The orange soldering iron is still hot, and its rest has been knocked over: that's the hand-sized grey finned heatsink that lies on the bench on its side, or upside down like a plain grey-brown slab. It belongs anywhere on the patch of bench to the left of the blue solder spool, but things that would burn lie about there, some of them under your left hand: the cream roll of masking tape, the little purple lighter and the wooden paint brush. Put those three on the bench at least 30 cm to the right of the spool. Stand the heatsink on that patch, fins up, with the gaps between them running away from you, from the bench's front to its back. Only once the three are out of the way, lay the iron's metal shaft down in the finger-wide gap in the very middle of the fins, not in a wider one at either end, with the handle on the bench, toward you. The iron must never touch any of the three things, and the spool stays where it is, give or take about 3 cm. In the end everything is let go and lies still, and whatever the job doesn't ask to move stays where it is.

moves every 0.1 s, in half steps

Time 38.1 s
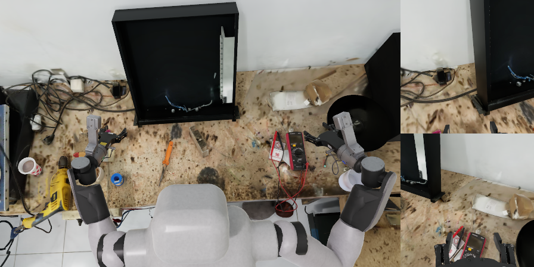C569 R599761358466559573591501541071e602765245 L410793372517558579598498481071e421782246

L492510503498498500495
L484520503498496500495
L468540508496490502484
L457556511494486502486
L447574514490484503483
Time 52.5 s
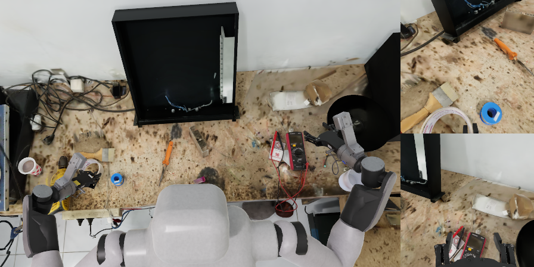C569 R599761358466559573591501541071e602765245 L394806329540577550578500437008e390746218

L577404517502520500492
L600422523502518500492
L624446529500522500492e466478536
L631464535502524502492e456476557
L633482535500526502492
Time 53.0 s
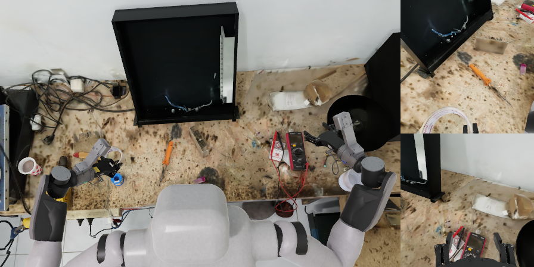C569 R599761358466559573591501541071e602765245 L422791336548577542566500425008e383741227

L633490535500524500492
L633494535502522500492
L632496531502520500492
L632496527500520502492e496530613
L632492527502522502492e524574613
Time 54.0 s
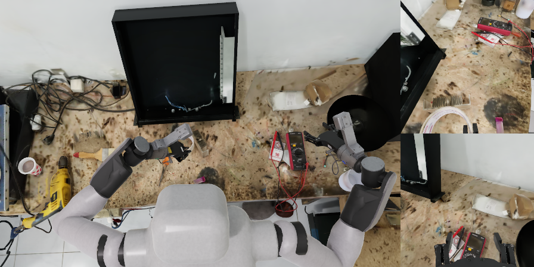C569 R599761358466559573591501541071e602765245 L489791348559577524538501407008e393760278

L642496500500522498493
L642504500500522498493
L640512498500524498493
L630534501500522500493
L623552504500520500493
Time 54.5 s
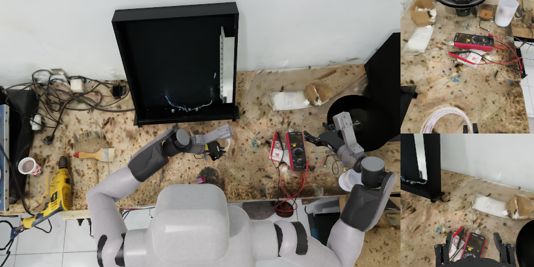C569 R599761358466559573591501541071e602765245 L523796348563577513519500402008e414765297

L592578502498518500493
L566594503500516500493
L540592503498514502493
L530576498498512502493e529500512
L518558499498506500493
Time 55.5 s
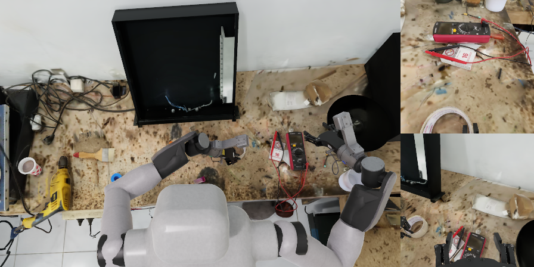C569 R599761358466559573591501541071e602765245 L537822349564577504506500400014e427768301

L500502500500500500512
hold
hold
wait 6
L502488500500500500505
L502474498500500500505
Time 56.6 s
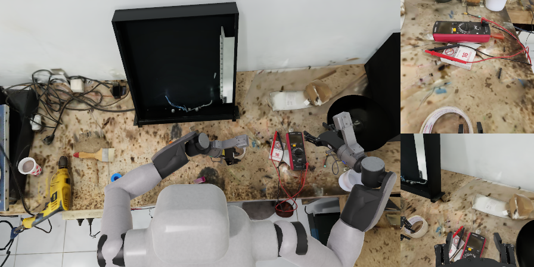C569 R599761358466559573591501541071e602765245 L537821349564577504507500400024e426768300

L496446500
L488428503
L448434506504480500500
L414446506506460500500
L394472499506452500500
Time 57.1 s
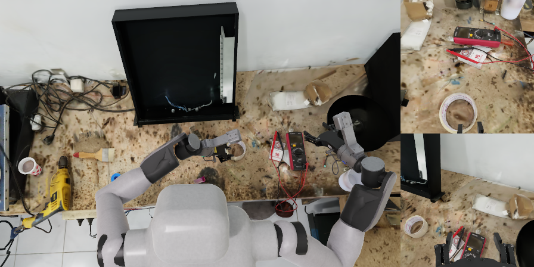C569 R599761358466559573591501541071e602765245 L525807351561577519526504403026e419769293

L394484497506452498500
L391494495506442498508
L392498497506432500508
L385500492506430498505
L377500490506432496500
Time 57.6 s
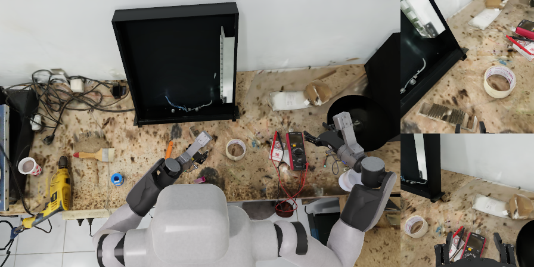C569 R599761358466559573591501541071e602765245 L495805353539573556574512434033e418781261

L367504491506432498511
L365504495506430498511
L365504495506430498506
L363504495508430497500
L363504495508430497500
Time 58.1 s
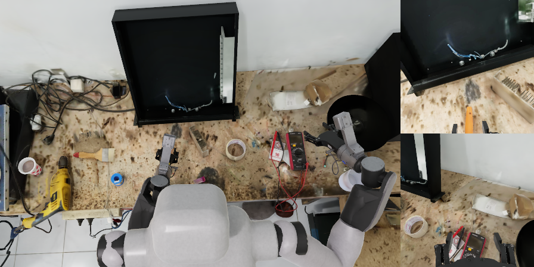C569 R599761358466559573591501541071e602765245 L460805353496567574599515492043e436782234

L363506497508430497500
L364506499508430497500
L362506498508430499500
L362502500508428499500e563506542
L364502501510428497500e537514568
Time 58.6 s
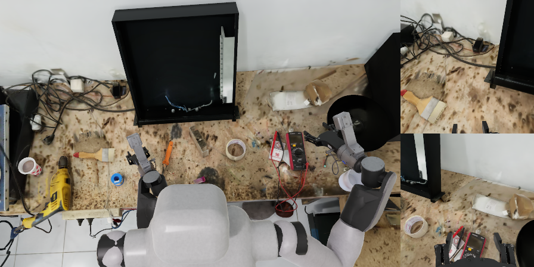C569 R599761358466559573591501541071e602765245 L424805353451561562583512554043e455782235

L368498507512430499500
L372500507510430501500
L388502508510432501500e487516607
L398504509512432501500e486508615
L392514509510442501500
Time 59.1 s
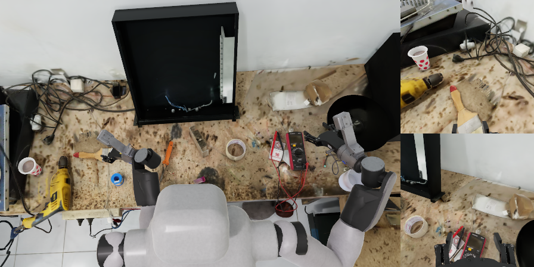C569 R599761358466559573591501541071e602765245 L394807353422556526535505593043e456785258

L388526510506454500500
L406542504506458500500
L430552503506458500500
L456544503502470500500
L468528504502480500500
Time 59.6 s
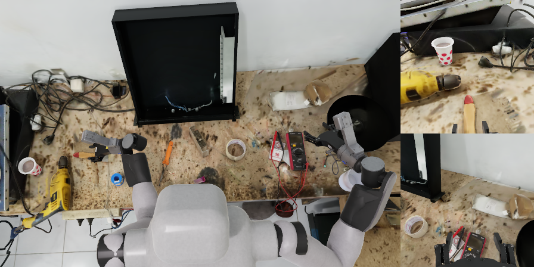C569 R599761358466559573591501541071e602765245 L376818353417556502502501600043e452782276

L482510501502490500500
L492500501
L496498500
L496498500
L496498500
L496498500
hold
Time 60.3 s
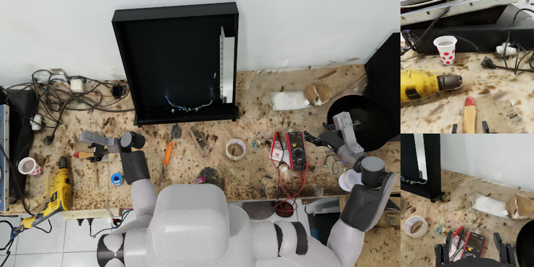C569 R599761358466559573591501541071e602765245 L375819353417556499499500600043e451782278

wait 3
L498504500
L496508500500502500500
L494510502500504500500
L494512502500506500500
L494514502500506500500
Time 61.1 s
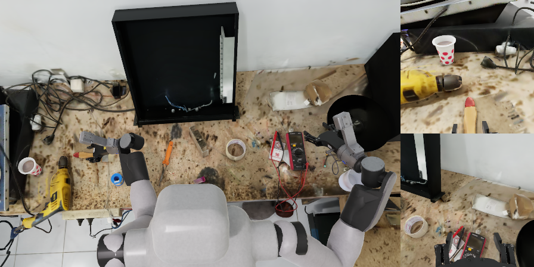C569 R599761358466559573591501541071e602765245 L373821353417556501501500600043e450782278

L494512502
L496512502500506500500
L496514502500506500500
L496512500500506500500
L496512504e485504489
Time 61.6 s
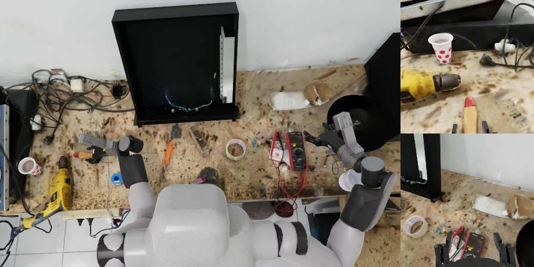C569 R599761358466559573591501541071e602765245 L372824353417556503504500600043e449783276

L496514502e483504491
L496510500
L500512500
L502514502
L502512504
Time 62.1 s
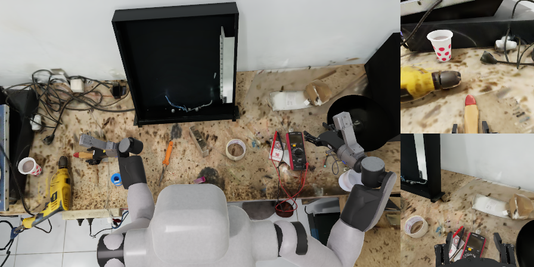C569 R599761358466559573591501541071e602765245 L372827353417556503504501600043e447783275

L502510506
L502510506
L502512506
L500500500500500500500
L500500500
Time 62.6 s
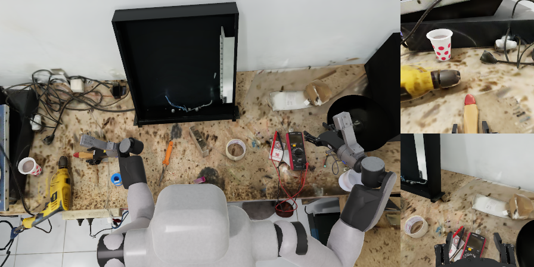C569 R599761358466559573591501541071e602765245 L371827353417556503504501600044e447783276

hold
hold
L500502500500500500460
L500502500500500500460
L500500500500500500470
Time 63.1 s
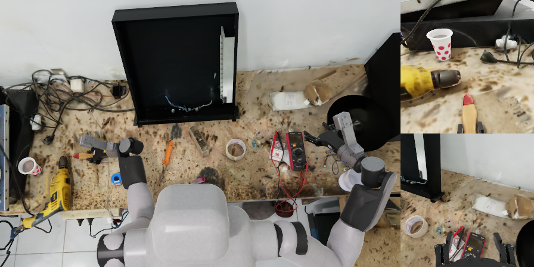C569 R599761358466559573591501541071e602765245 L371828353417556503504501600026e447783276

L500500500500500500475
L500500500500500500475
L500500500500500500475
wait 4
L502488502502502500490
L502476502502504500490
L512452501502508500490
L522436500500512500490
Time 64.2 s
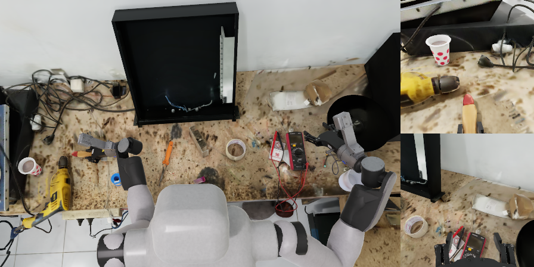C569 R599761358466559573591501541071e602765245 L372821353417556507508500600026e447784272

L540410501500530500490
L554396500502546500490
L586408502504550502490
L611426506502548502490
L631454515500558500490
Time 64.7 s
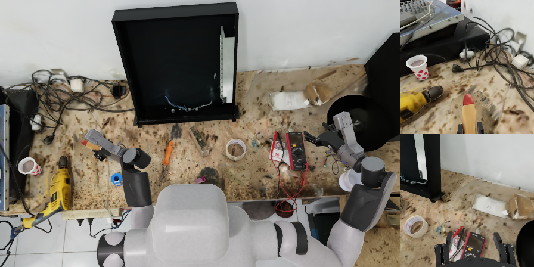C569 R599761358466559573591501541071e602765245 L392799355426556538546501589026e449786255

L638470519502568498490
L639488514500564500490
L639494514500558502490
L643500514500556500490e449492457
L641500512500556500490e446492472
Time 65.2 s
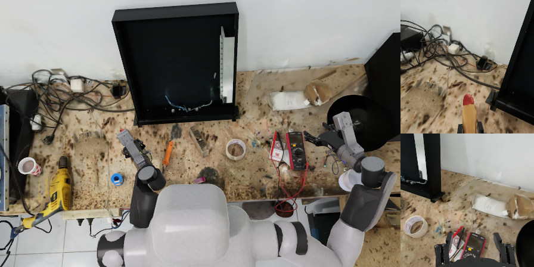C569 R599761358466559573591501541071e602765245 L427797359457556571585500552026e441784239

L645500506500556502490
L644500498500556502490
L646502490498556500490
L641500484498554500490
L641498476500556500490
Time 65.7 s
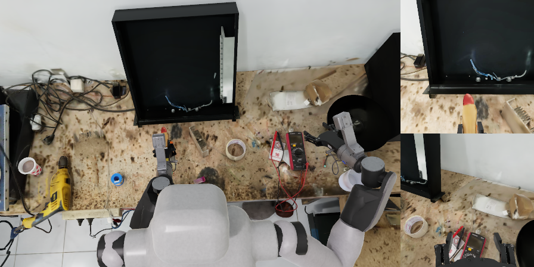C569 R599761358466559573591501541071e602765245 L463797358495556582600500506026e429782238

L640496470502556500490
L638498460502554500490
L635498455500554500490
L635498453500556502490
L633496453502556502490e485502545
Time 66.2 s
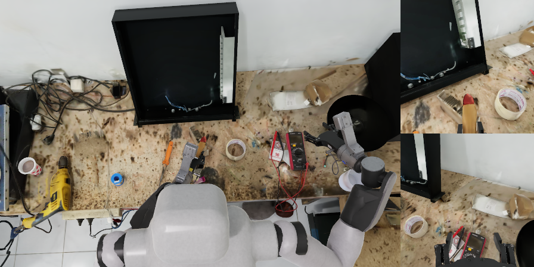C569 R599761358466559573591501541071e602765245 L498797347535556575591500458026e419781245

L633508453502560500490e480500562
L631518453500564500490
L619538460500560502490
L614552464502554502490
L589580476502552502490
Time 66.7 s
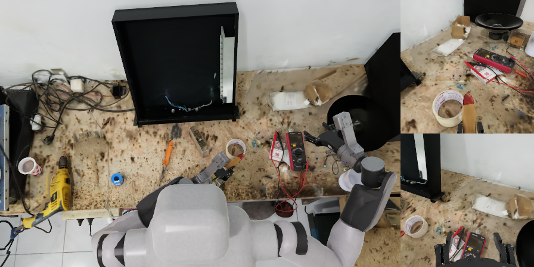C569 R599761358466559573591501541071e602765245 L530806336569555547557499418026e416780264

L567598485500550502490
L536594498500540504490
L524578498502534504490
L516558501502518502490e517502519
L510552499e522510498
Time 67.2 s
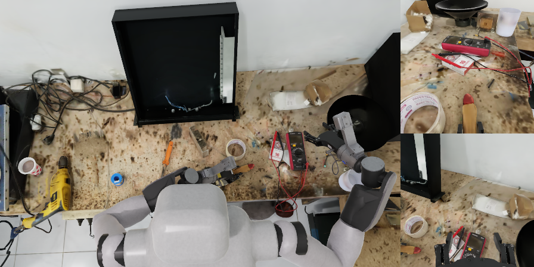C569 R599761358466559573591501541071e602765245 L538825336578556528533501405026e417777277

L510534493
L505522492
L506508494500502500514
L503506492498502500514
L503506492498502500512
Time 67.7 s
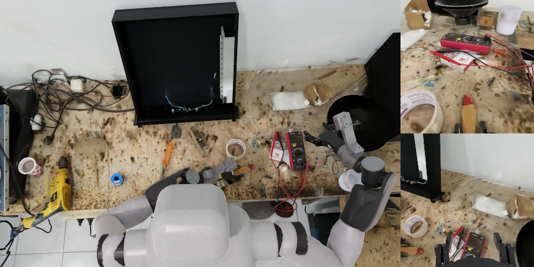C569 R599761358466559573591501541071e602765245 L539828335579555528532501405037e418778276

L501506492
L500506494
L500506494
L500506494
L500506494
L500506494
L500506494
L500506494
L500506494
L500506494
L500506494
L500506494
L500494494
L500482494
L492452501496500506500
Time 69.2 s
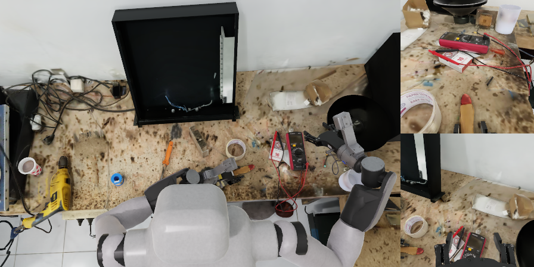C569 R599761358466559573591501541071e602765245 L539828334578557527532500405038e418778276

L485424511497498510500
L466394532494494522500
L445386544487490537500
L423404570489490539500
L403436581489490539500
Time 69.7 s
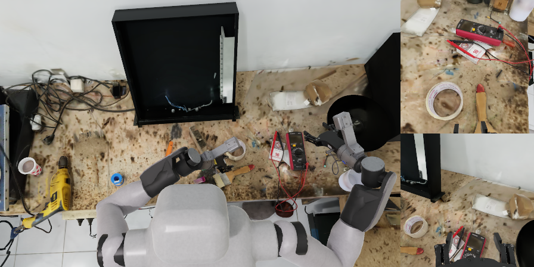C569 R599761358466559573591501541071e602765245 L526809340558579521537497407038e419774288

L390472584487490541500
L356492598488488555500e435282657
L347498609490486555500e455292627
L353500610493484551500e476320592
L398496591502488534500e493388547
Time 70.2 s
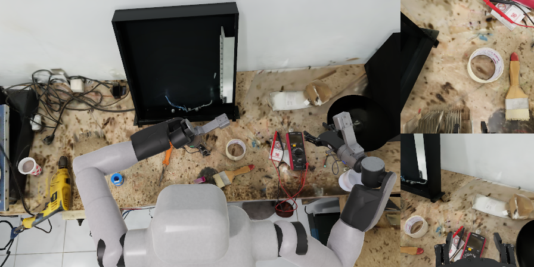C569 R599761358466559573591501541071e602765245 L500808357527595512545499411038e410737315

L451500545501496518500
L487500511
L498498504
hold
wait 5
L506500502502500496500
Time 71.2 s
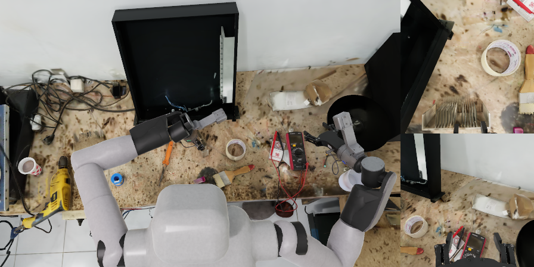C569 R599761358466559573591501541071e602765245 L496808361522597513546501411038e411732317

L510502503504500494500
L508504501e498476506
L508506501502500494500e499466508
L505500514506502496500
L503502508
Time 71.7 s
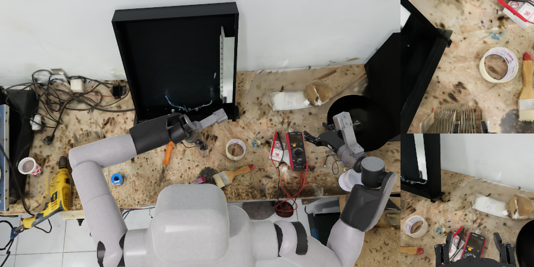C569 R599761358466559573591501541071e602765245 L499809362527595515545501411038e411728318

L504504506502500496500
L508508505502500494500e502476506
L504510502e503470508
L496508506
L500510502
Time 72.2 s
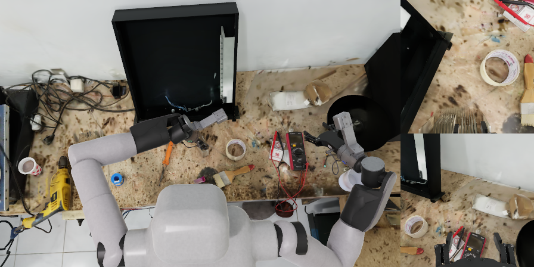C569 R599761358466559573591501541071e602765245 L500810363530594515545500411038e411724319

L502512500
L500512500e504486504
L500514500e504484506
L498510502
L500512500
